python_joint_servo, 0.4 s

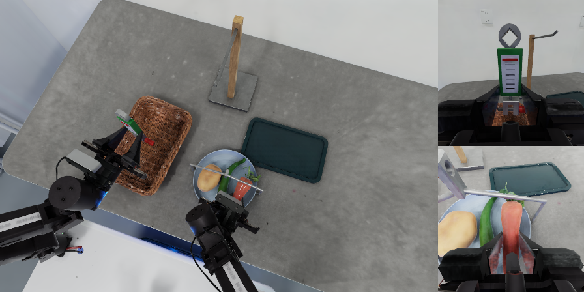R joints 48 83 36 -13 41 48, 279 -150 54, 72 -14 -68, -19 -98 0, 27. L joints -41 67 25 44 -31 2, 329 135 235, 98 -17 1, -17 -98 -1, 36. Camera 190 -126 805, 29 9 -95, 31 -95 0
right.servo_j([0.843, 1.446, 0.628, -0.222, 0.712, 0.844])
right.gripper.move(0.027)
left.servo_j([-0.722, 1.165, 0.429, 0.772, -0.548, 0.029])
left.gripper.move(0.036)

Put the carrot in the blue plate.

right.servo_j([0.745, 1.578, 0.656, -0.037, 0.655, 0.712])
right.gripper.move(0.010)
left.gripper.move(0.000)
